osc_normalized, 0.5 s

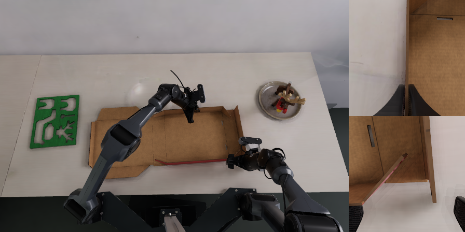R 155 -289 40, 11 14 -98, -9 -99 -15, 99. L 401 -123 38, 1 -55 -84, -100 -5 2, 3. Camera 7 -11 956, 37 -1 -93, -2 -100 0

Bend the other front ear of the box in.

[0.104, 0.006, -0.026, 0.159, 0.022, 0.528, -1.00, 0.000, 0.001, 0.000, 0.000, 0.000, 0.000, 1.00]
